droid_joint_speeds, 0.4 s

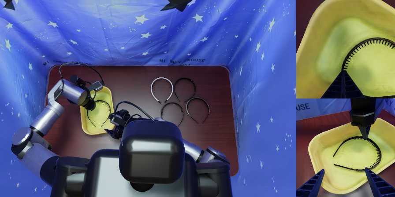R joints -25 -16 55 -96 -37 35 -110, 287 186 67, 25 84 -49, 96 -29 0, 79. L joints -32 54 -34 -88 60 71 111, 396 290 24, 16 -14 -98, -75 -66 -3, 3. Camera -12 -23 1339, 32 1 -95, 3 -100 0

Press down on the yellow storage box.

[0.00, 0.01, 0.00, 0.00, 0.01, 0.00, 0.00, 0.25, 0.02, -0.01, -0.01, 0.01, -0.01, -0.03, 0.00, 1.00]
